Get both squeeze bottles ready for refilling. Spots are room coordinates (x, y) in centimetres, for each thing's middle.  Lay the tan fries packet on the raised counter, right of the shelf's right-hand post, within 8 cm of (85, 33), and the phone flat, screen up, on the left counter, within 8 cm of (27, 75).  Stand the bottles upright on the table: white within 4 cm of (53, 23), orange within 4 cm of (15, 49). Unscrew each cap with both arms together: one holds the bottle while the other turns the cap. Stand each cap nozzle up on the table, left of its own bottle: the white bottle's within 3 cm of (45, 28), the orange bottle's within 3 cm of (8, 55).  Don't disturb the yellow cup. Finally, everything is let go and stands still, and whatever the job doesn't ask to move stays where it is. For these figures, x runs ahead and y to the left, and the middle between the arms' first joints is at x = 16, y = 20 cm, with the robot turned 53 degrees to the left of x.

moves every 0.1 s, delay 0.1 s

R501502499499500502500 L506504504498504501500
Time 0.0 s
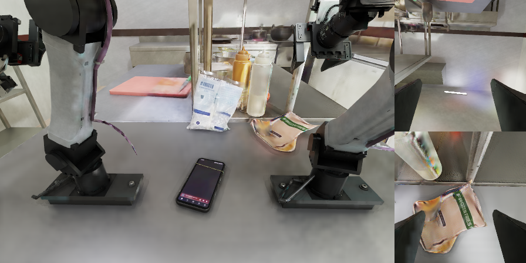C530 R583533397501555584600501499087 L403514385507555583400504506087

R501504498499501504500 L513508507497507501500
R500505497498500505500 L523515512494514503500
R499506496498500506500 L529519514492517504500
R499508496498500509500 L533522513491520506500
R499510495498500510500 L534524511490520507500
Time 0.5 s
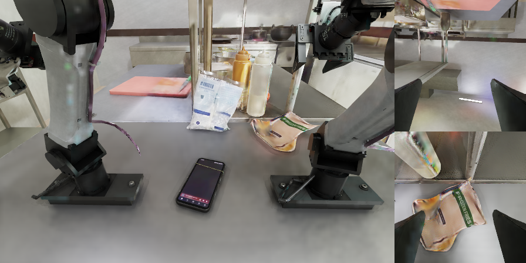C530 R584534397500556583600504497087 L413520389521561576403503524087

R498512494497500512500 L535524508490521508500
R497512494496499513500 L535524504490521509500
R497511495497499514500 L534524501491522510500
R496511495497499514500 L534524498492522511500
R495510495498499514500 L534523497493523511500
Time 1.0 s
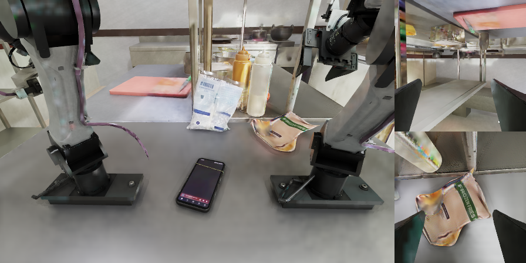C530 R586538394496560580598516493087 L429529392537572559416499553087

R495510495497499514500 L534522497493523512500
R496510494497499514500 L534522496494523513500
R497510495498500514500 L533522496494522513500
R497509495499500513500 L532522495495521512500
R496509495498499514500 L531521495495521513500
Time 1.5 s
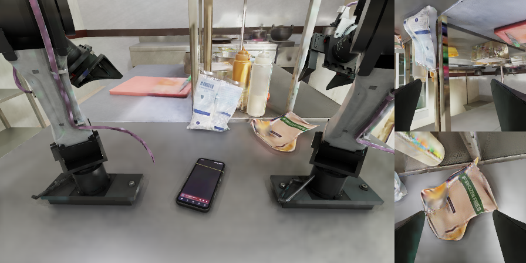C530 R588542392489562577595529489087 L445537391543581539439494579087

R495509495498499514500 L530522494495521513500
R496509496498499514500 L530522494495521513500
R496508496499499513500 L528523493496520513500
R497508496499499513500 L527523492496520513500
R497508496499499513500 L526522490498519514500
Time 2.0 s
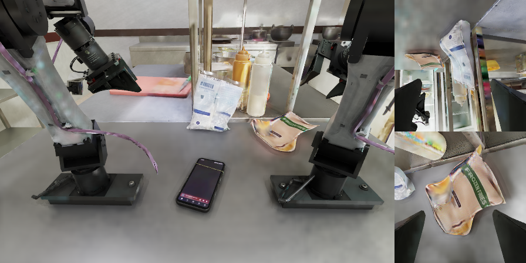C530 R589546390483564575589542485087 L458544388541588523468491594087

R497508497499499512500 L526521489499519514500
R497508497499498512500 L525520487500519514500
R497508497499498512500 L523520487501519514500
R498508498500498512500 L512515492508534514500
R499506499500499511500 L502509498514549513500
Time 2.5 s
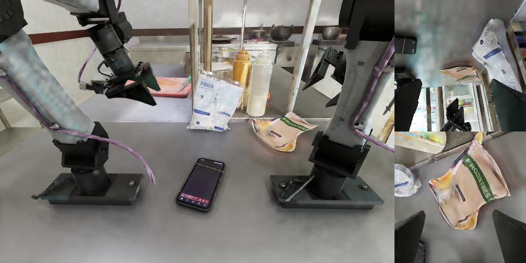C530 R590551388474565572581555479087 L472552382533594511505487599087

R499506499500499511494 L496504501520563513500
R499506499500499511494 L497497503524573512500
R500505499501499512493 L506499496521563511500
R500504500501499511500 L513506488516550511500
R501503501501499511494 L516511481511537512500
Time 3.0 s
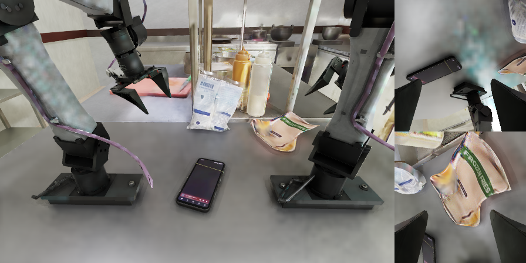C530 R591556386466564569571565474078 L475555380527596507573475563087

R502502502502499510500 L514515479509529512500
R504501503502500510495 L513517478509525512500
R505500505503500509500 L514515481510523512500
R505499506503500509495 L516512484510522511500
R506498506503500509500 L518512487510521511500
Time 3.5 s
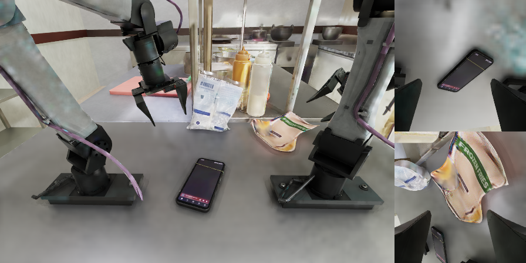C530 R592561385458562566560574469070 L484561369518598507594481527087

R508497507503501509494 L519512487511521511500
R509498508503501508500 L519514485511521511500
R509498508503501508494 L519513485512521510500
R509498507503501509500 L520512485512520509500
R510498507503501509495 L520512484512520509500
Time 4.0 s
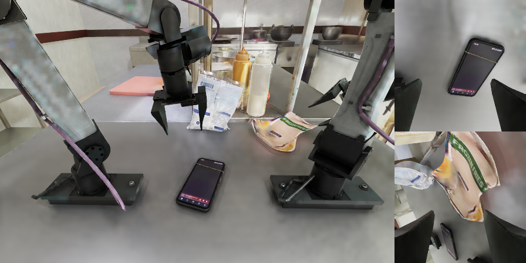C530 R593565385451559564548580464061 L495566360512598514599489492087

R510499508504501508500 L521511483513520508500
R510499508504501507495 L519511483513517506500
R509497508504502506500 L516510486511513504500
R509496508504502505500 L512509489510509503500
R509494508505501503500 L506507496507505502500
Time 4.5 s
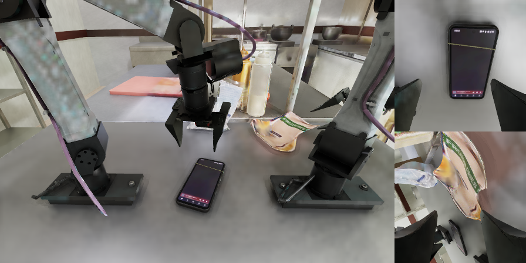C530 R594568385446555563539583460055 L503571350510597522594498465087

R509494508505501503500 L503508497506501501500
R508495508505501503500 L501509497504499501500
R508495507505501502500 L501510495503499501500
R507494507505501502500 L500509496503498501500
R508494507505501502500 L501508497503498501500
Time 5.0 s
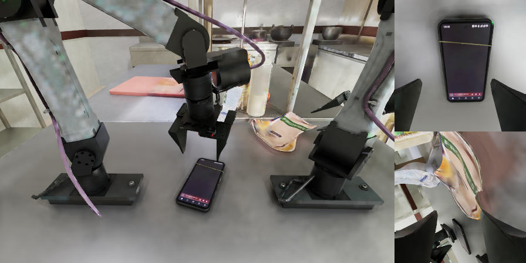C530 R595569385444554563535584459055 L504574347510597524593500462087

R508494507505501502500 L501508497503498501500
R508495507505501502500 L501508497503498500500
R508495507505501501500 L500508497503498500500
R508494508505501501500 L500505500503498500500
R508493508505501500500 L501503502503498501500
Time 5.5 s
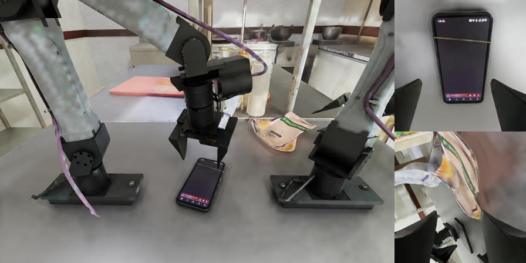C530 R595570385442552563532585459055 L504576345510597524593500463087

R507492507505501500500 L501502503503498501500
R507493507505501500500 L501501503503499500500
R507493507505501500500 L501500503503499500500
R506494506504501500500 L501499503503499500500
R503496503 L501499503
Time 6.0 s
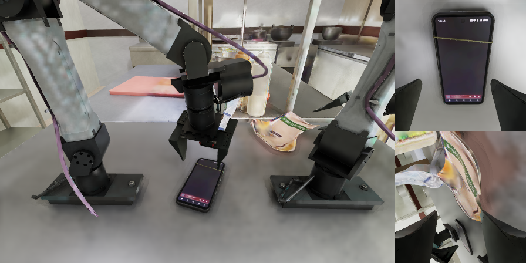C530 R597568386443550565532586461055 L504577345509596525593501463087

R501498502 L501500502
hold
hold
hold
hold
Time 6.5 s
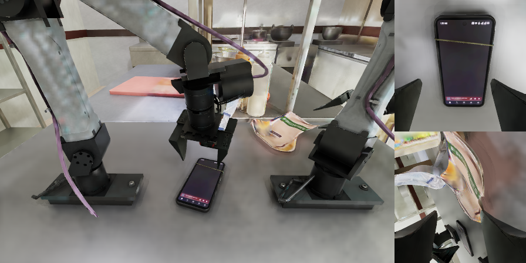C530 R597568387443549566531587462055 L504577345509596527593502464087

hold
R500507500 L501503499
R500514500 L502507498
R499524499 L501513496
R496531498 L498517494
R492524495498500503500 L494514495
R483517500497500504500 L495514496
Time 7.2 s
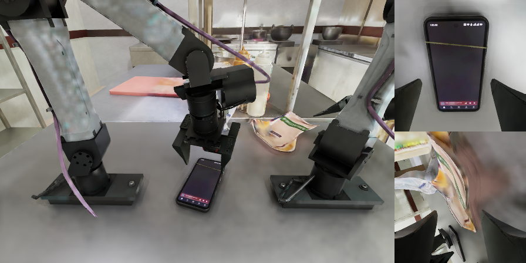C530 R599576388444550566533587463055 L506581344510596527593500463087

R480512506498500502500 L497515496
R478509508497500504500 L496516496500499501500
R476504506496501506500 L494514496
R480501505496502506500 L494511497
R481499504496502506500 L495510498
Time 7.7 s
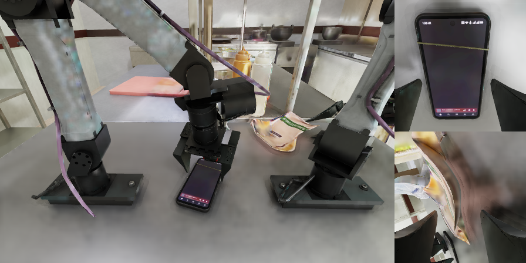C530 R596580392444550566535586464055 L507585343511596527593500464087

R483497504497501505500 L495509498
R483496503497501504500 L495508498
R484496503498501503500 L495508498
R484496502498501502500 L495508499500499502500
R487496501498501502500 L495507499
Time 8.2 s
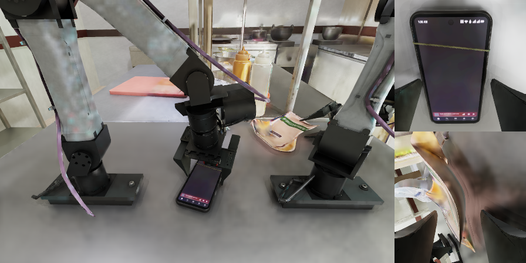C530 R593581395444550566533587463055 L507588342510596527593500464087

R488496498498501503500 L495505499
R490496497 L496504499
R491496496 L496504500
R491496496 L495503499
R491497496 L495503499
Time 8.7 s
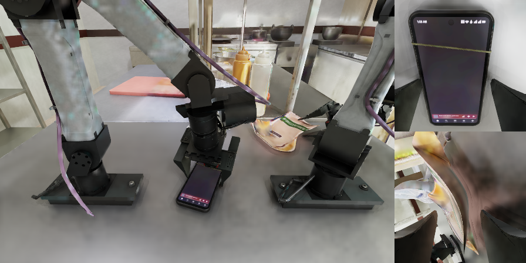C530 R592581395444550566531587461055 L506588342510596527594501465087

R493497498 L496502500
R496498499 L498501500
R498499500
hold
hold
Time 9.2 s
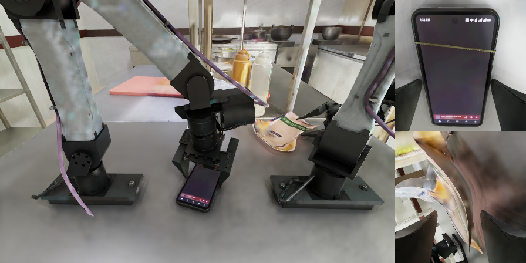C530 R590580395443549566531587461055 L505589342509596527594501465087

hold
hold
hold
R500500500500500499460 L500500500500500500460
R501500500500500499460 L500500500500500500460
R501500500500500500464 L500500500500500500460
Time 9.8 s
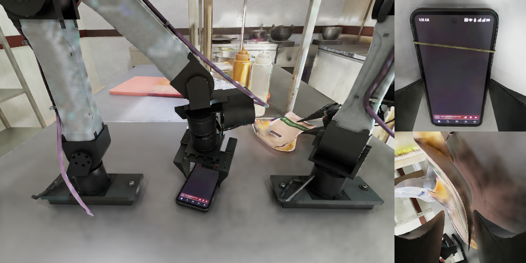C530 R590580395443549566531587461017 L505589342509596527594501465081

R501501500500500500483 L500500500500500500460
R501500500500500500486 L500500500500500500460
R501500500500500500486
R505495496499502499486 L500492500
R508489493498504498490 L500484500
R515480489497507496490 L494476508500499499490
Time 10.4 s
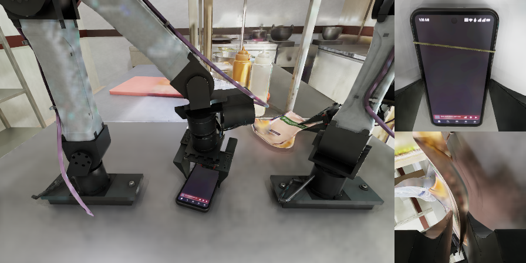C530 R589578394443550566530587460015 L504589342507596527594503465081

R522474486495511495490 L492469515500498497490
R526473484492515494490 L491471524500497494490
R528472485490517493490 L485478529500497494490
R528473487488520494490 L477486530500498497490
R529474489487522495490 L471491528499499499490
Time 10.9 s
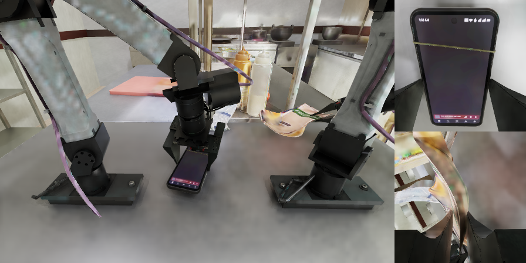C530 R596566388458558570527582449015 L497582351507596529596501473081

R530474489486523496490 L471491527499500499490
R530474489485524496490 L471490527499501499490
R532474490485525496490 L472491527499501499490
R533474490485526496490 L472491527498502499490
R536475491486527496490 L472492527498502499490
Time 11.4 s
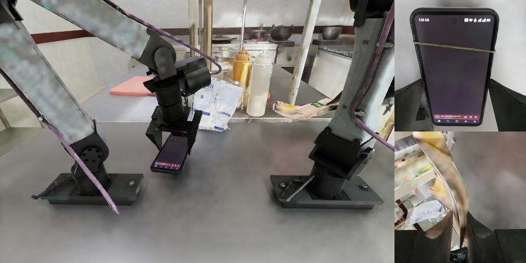C530 R604556384480570568513571431015 L483580364504596529598502481081

R540477492486527496490 L473492528499503499490
R544479494488527497490 L475493529499503499490
R547481495489528497490 L478493531499504498490
R549485498491527497490 L482493534500504497490
R551489501492526498490 L484492537501504497490
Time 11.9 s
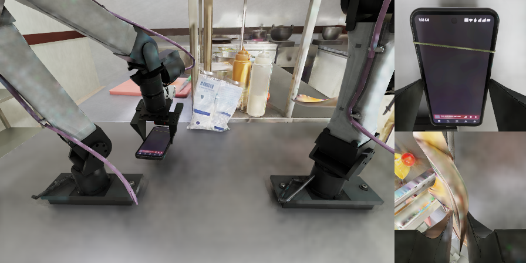C530 R617547383502579562493562422015 L470580376501596527599503486081

R554495504494524499490 L488490541501504497490
R554500506495522500490 L491487547503503496490
R552503510498520500490 L494486550504503495490
R550504514499518499490 L494486550504503496490
R545506520501516499490 L495487551503503496490
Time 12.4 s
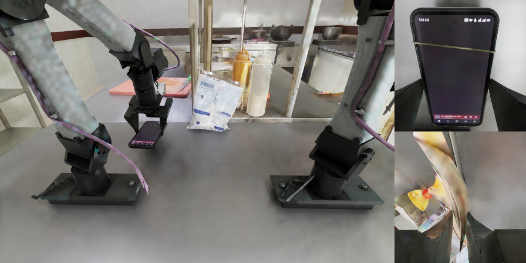C530 R632547386515580558477560423015 L463580389499597525599504489081

R540507524503514499490 L496488553504502496490
R532509530504511499490 L497488554504502496490
R524511534505509499490 L498489554505502496490
R516513537506506499490 L499489555505502496490
R510518536506505500490 L499489555505501496490
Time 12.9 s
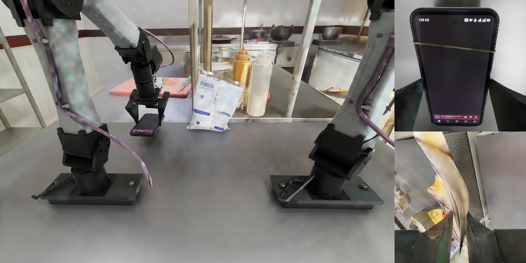C530 R646549400527571565474570434015 L459581408498597524600504491081

R502525534505503502490 L499489555504501496490
R496531532504502503490 L498489555504501496490
R494531532504500502490 L498490553504501497490
R493530533504500502490 L497490552504500497490
R492530533504499502490 L497490552503500497490
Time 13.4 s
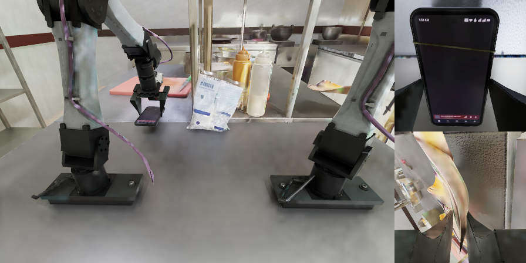C530 R644553415528562573479579442015 L457581425499597525600503493081

R491531533504499502490 L496490552503500497490
R492531532504499502490 L496490553504500497490
R492532532504499502490 L496490552504500497490
R496527519 L498489538504501497490
R496530515500501503490 L499492534504501497490
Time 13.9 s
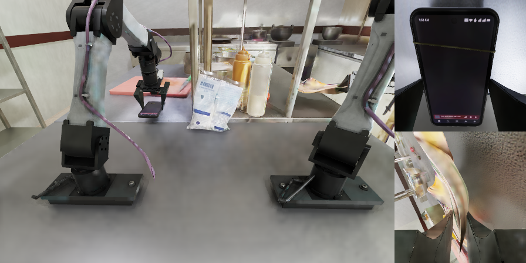C530 R640560431524552582486585450015 L455582444498597525600504495081

R500529514500502501490 L499495532503501497490
R499531515500502501490 L499497535504500497490
R499529508498502503490 L498495525503500497490
R502527504497503503490 L499497518503501497490
R505525502497504502490 L500497517504501497490
